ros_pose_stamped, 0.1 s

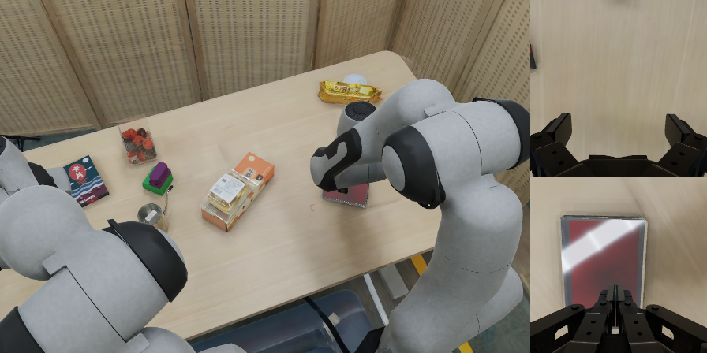R 447 -260 44, -1 -1 -100, -86 51 0, 1. L 455 460 200, 0 0 -100, -99 -12 0, 85. Camera -148 153 1219, 50 -16 -85, -31 -95 0
right_pose: {position: {x: 0.4467, y: -0.2605, z: 0.0444}, orientation: {x: 0.496, y: -0.868, z: 0.003, w: 0.005}}
right_gripper: {position: 0.0012}
left_pose: {position: {x: 0.4546, y: 0.4599, z: 0.2001}, orientation: {x: 0.750, y: -0.662, z: 0.000, w: 0.000}}
left_gripper: {position: 0.0847}

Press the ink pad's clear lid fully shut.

right_pose: {position: {x: 0.4529, y: -0.2614, z: 0.0340}, orientation: {x: 0.488, y: -0.873, z: 0.000, w: 0.002}}
right_gripper: {position: 0.0000}
left_pose: {position: {x: 0.4548, y: 0.4600, z: 0.2002}, orientation: {x: 0.750, y: -0.662, z: -0.001, w: 0.000}}
left_gripper: {position: 0.0845}
